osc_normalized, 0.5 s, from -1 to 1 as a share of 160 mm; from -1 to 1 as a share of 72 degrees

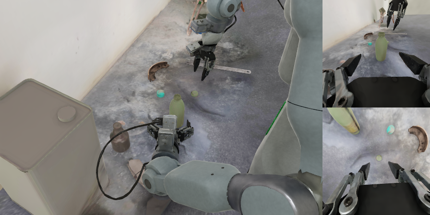R 376 -151 118, 13 11 -99, 87 -50 5, 56. L 336 106 117, 44 -84 -32, -88 -47 3, 101. Camera -25 701 890, 39 -58 -72, -83 -56 0

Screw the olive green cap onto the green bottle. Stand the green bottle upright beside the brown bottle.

[0.037, 0.016, -0.160, -0.050, 0.059, 0.078, -0.11, 0.030, -0.073, -0.084, -0.018, -0.023, -0.087, -1.00]
